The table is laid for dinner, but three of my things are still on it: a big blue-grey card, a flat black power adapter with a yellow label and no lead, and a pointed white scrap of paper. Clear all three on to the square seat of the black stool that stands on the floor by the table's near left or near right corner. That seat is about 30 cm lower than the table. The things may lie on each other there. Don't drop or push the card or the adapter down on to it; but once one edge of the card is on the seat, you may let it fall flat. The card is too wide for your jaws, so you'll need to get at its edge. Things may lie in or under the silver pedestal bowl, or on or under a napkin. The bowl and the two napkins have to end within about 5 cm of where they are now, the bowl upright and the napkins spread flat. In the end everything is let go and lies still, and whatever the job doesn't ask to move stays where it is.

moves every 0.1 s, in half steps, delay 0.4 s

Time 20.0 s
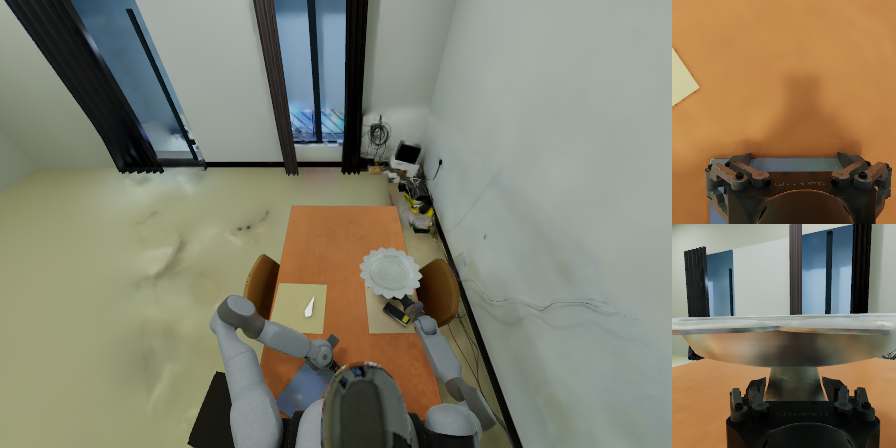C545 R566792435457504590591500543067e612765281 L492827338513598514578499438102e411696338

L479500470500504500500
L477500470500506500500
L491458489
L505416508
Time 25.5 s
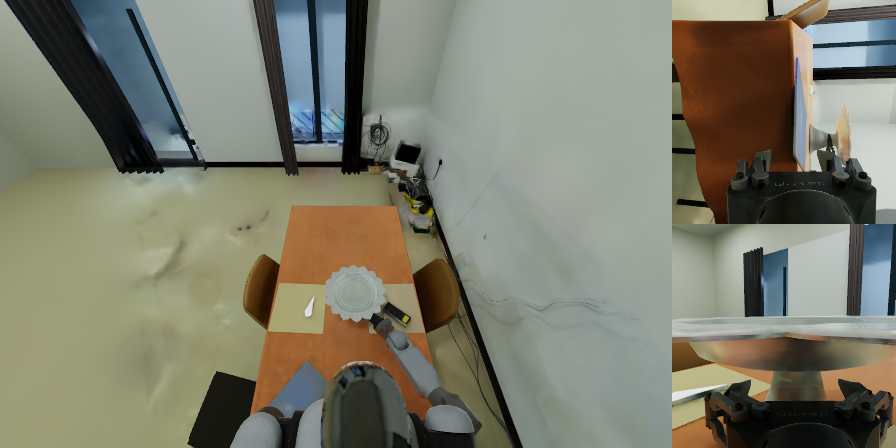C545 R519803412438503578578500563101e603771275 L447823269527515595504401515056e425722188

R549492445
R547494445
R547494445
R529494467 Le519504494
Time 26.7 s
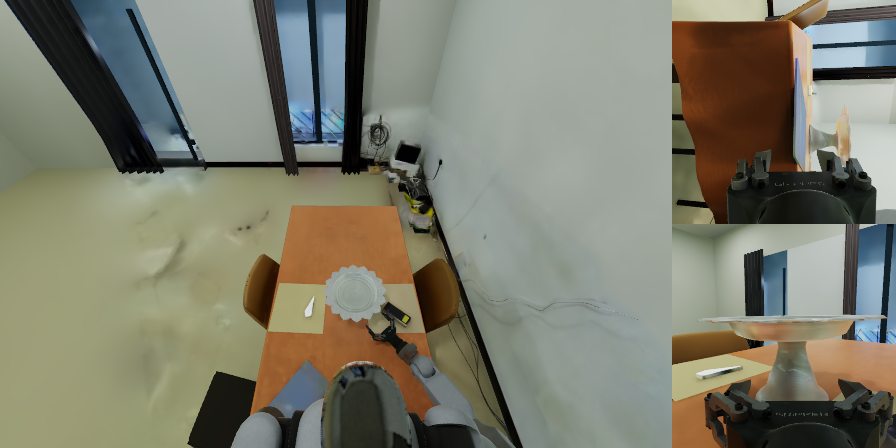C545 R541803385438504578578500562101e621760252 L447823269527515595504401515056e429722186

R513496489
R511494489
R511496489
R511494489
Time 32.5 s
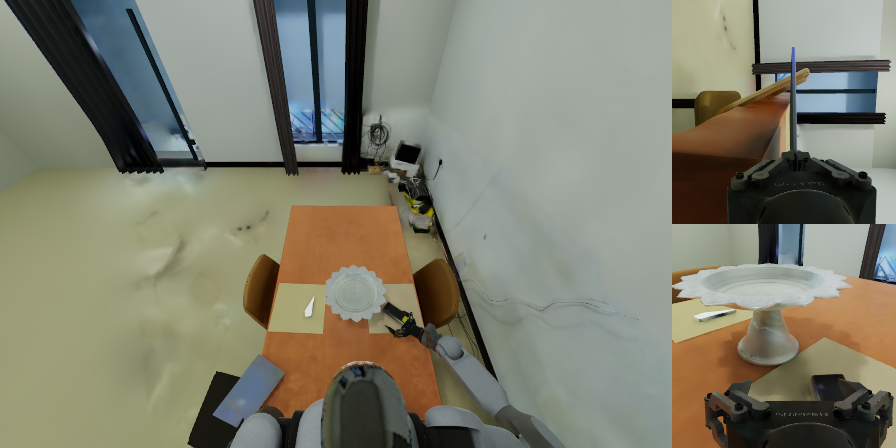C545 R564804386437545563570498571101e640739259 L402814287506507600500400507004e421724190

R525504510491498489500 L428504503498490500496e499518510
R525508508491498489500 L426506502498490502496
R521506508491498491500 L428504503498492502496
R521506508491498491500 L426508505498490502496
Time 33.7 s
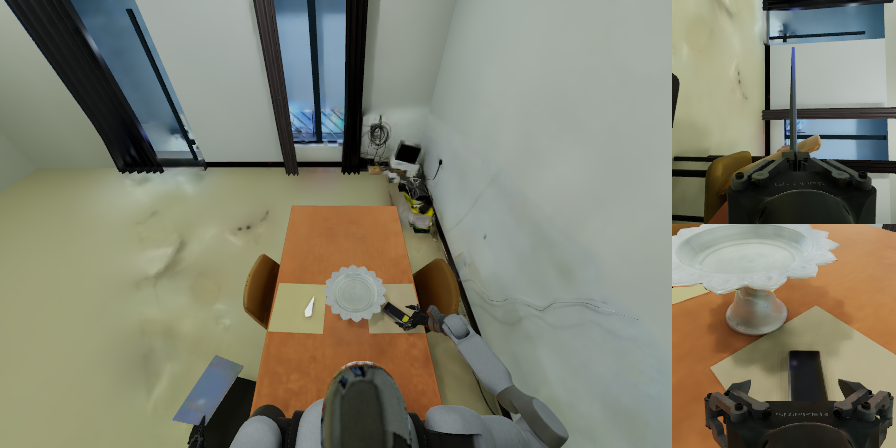C545 R576806390444567549565498576101e643734269 L363821290487513598500401513004e415733198

R511504505496500496500 L498572500481496506496
R508506503496500496500e504486516 L498572498481496506496
R508506503493500495500e506486518 L500572498481498506496
R514504503495500494500 L500572498479498506496
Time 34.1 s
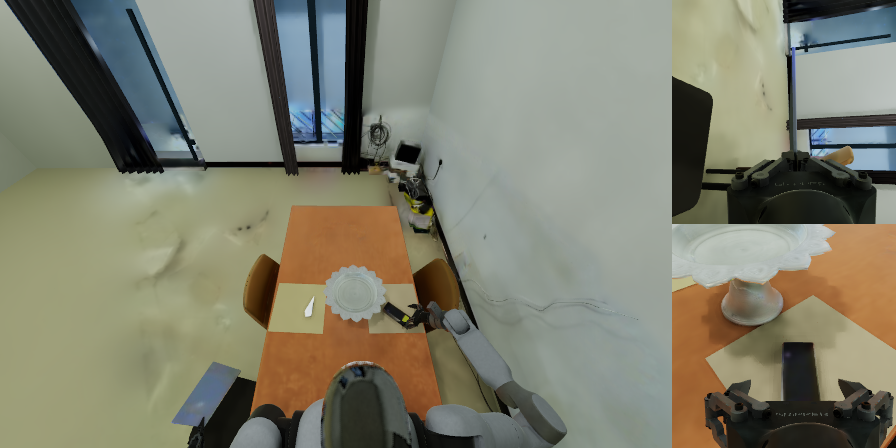C545 R579806391447572545564499577101e643733272 L358836290482526595504404527004e414738202

R511502505498500496500 L500572498479496506496
R510506501496500496500 L502572498482496506496
R508504501 L502572498482498506496
R504504502498500498500 L500572496482498506496
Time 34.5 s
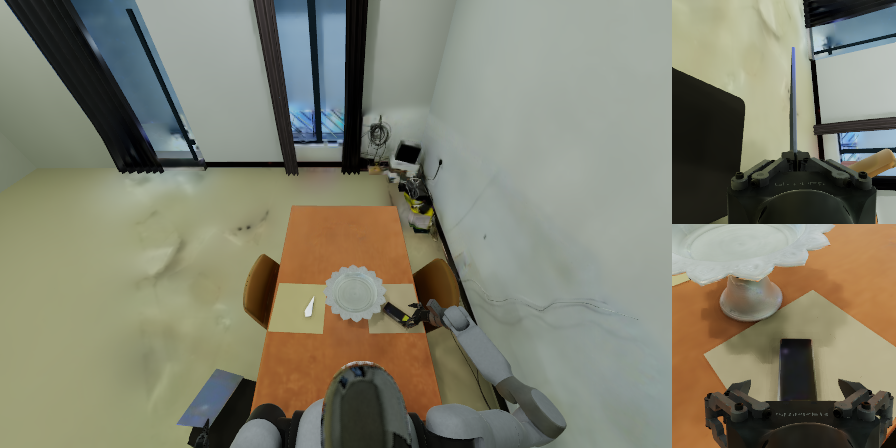C545 R580806391448574543564499577101e643732274 L357849290478537590507408539004e414742205

R504504502 L498568496486498505496e517540530
R502504502498500498500e505488510 L500560496490498503496e516542535
R502504500e505486510 L493548493494496501496
R504502500 L495526494496500500536
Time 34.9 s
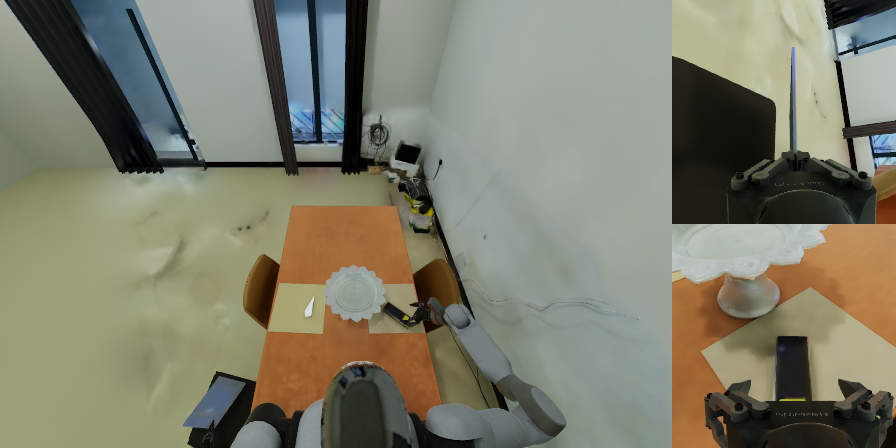C545 R582806392449575542563499578101e643731276 L357863290474547584510414551004e416747209

L498510496498500500536
L498504496500500500529
L498502496500500500510
L500502498
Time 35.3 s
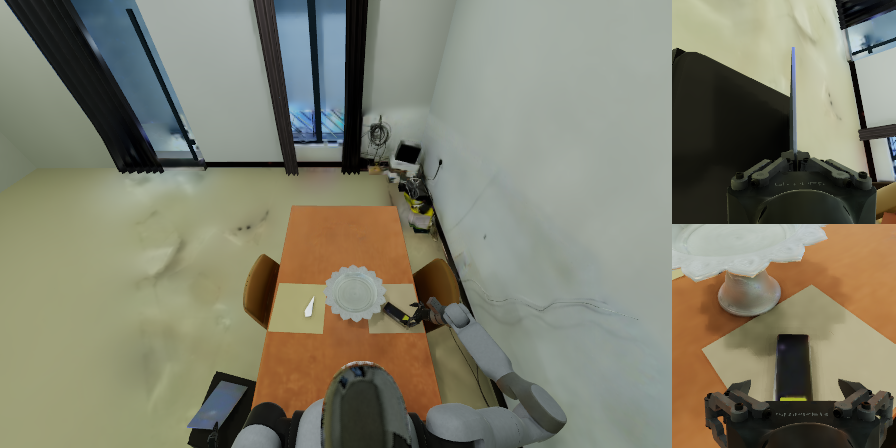C545 R582807391450576541563500578101e644730277 L358874290473551582511417555007e418754215

hold
hold
hold
L504490481
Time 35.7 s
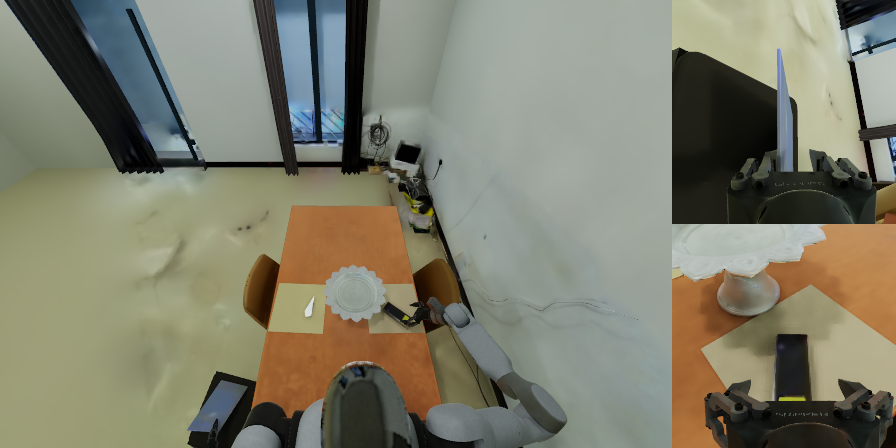C545 R582807392450576541563499578101e644729277 L357874290473551582510417555038e418755216

L510480465
L507486473
L506484483
L507478485
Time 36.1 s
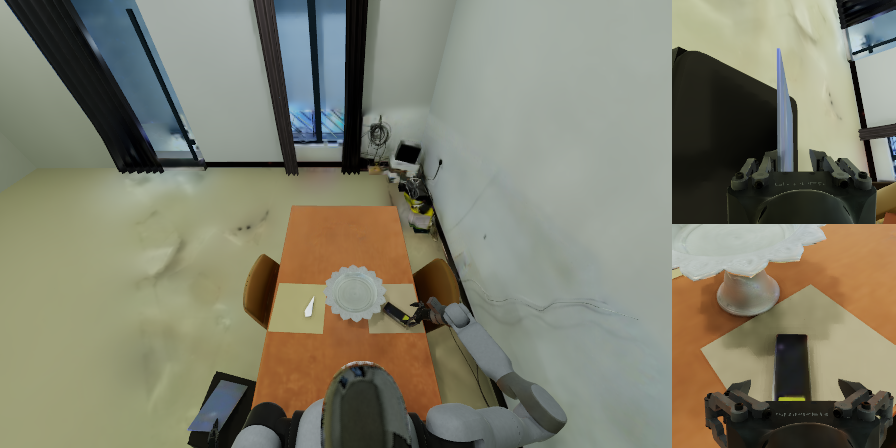C545 R582807392450576541563499578101e644729277 L358874289473551582511417555038e418754215

L508482475
Re505486506 L505490487
Re505484508 L501488494
R504500502 L501486492
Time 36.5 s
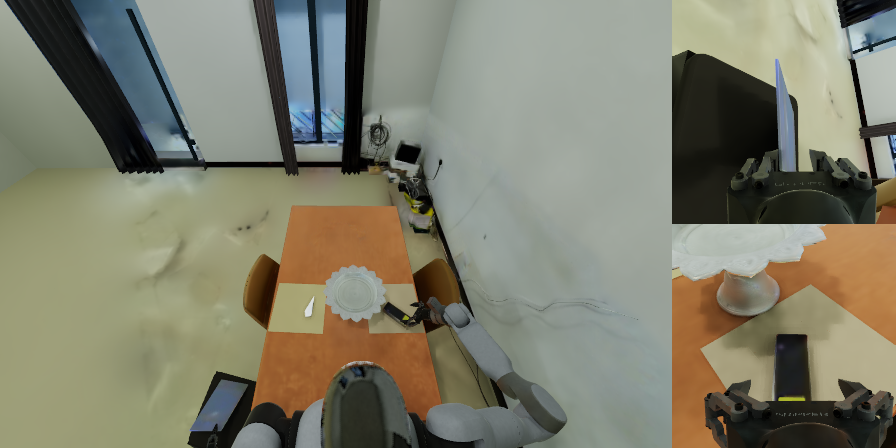C545 R582807392450576541563499578101e644729277 L360871283473552581511418556038e419751210

L503488486
L503490490
L501490490
L501490490
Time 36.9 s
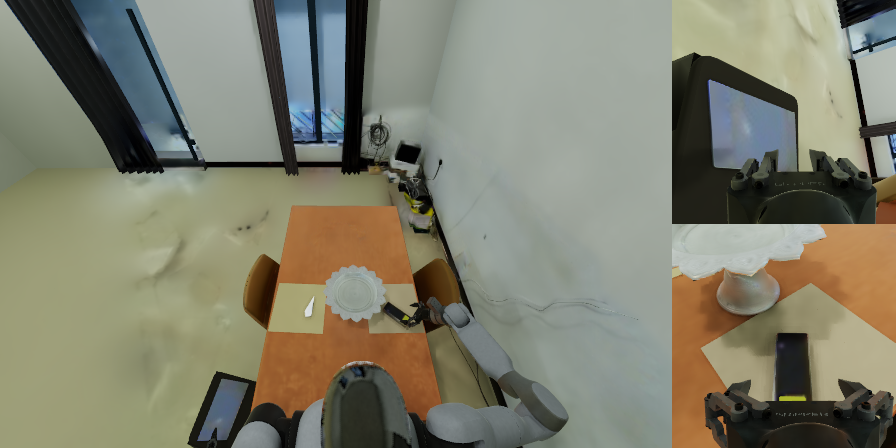C545 R582807392450577541563499578101e645728277 L361869280473552581511418556038e419748207

L501492492
L500494498
Re504488504 L498494502
Re504490504 L498496502
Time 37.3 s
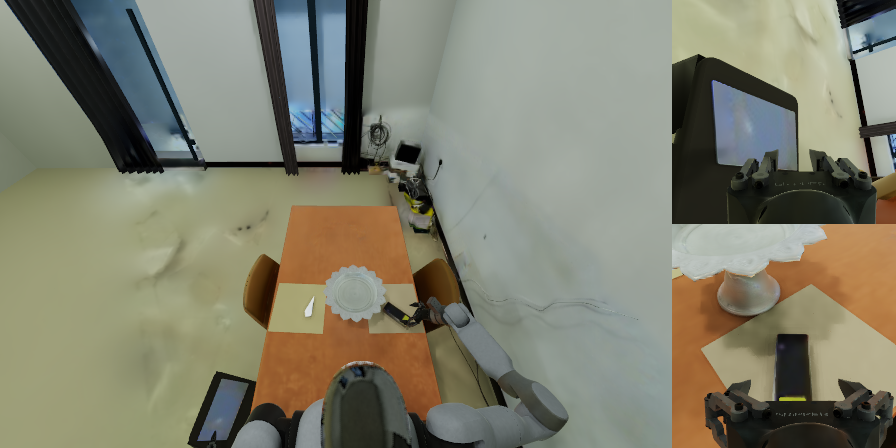C545 R582807392450576541563500578101e645728278 L362867278473552581511418556038e420747205

hold
hold
hold
hold
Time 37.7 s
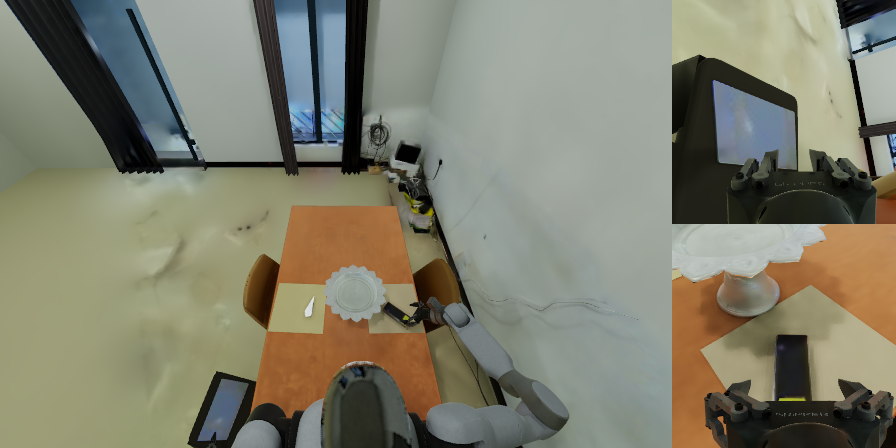C545 R582807392450576541563500578101e645727278 L362867277473552581511418556038e420746205

hold
hold
hold
hold
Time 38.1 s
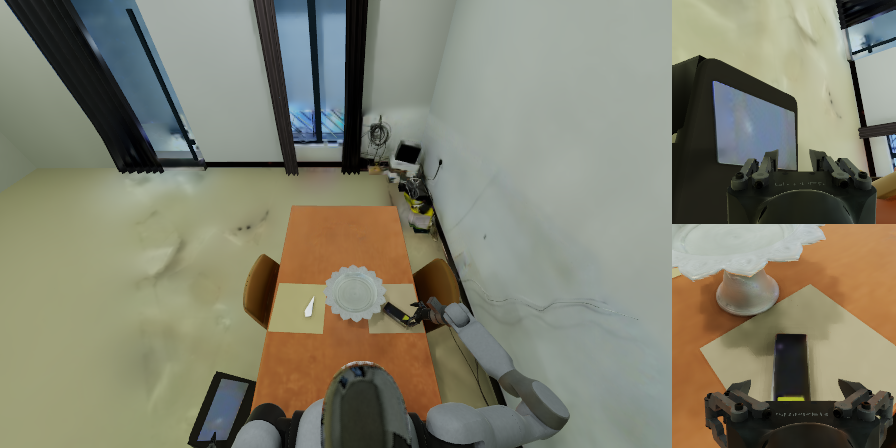C545 R582807392450576541563500578101e645726278 L362867277473551581511418556038e420746205

R494520505
R487540509
R479554510
R479556510
R481554512
R479552512
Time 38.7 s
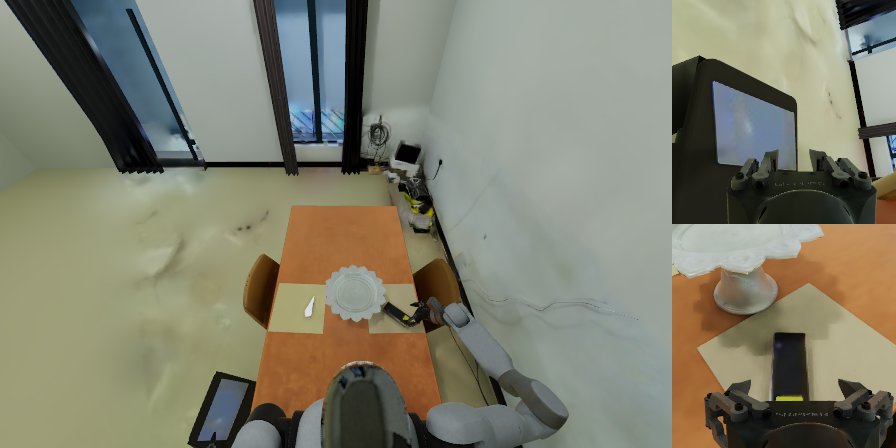C545 R582809393450576541563499578101e644727279 L362867277473551581511417556038e420746205

R486532505498500500460
R492512501498500500460
R498500502500500500460
R498500500500500500460
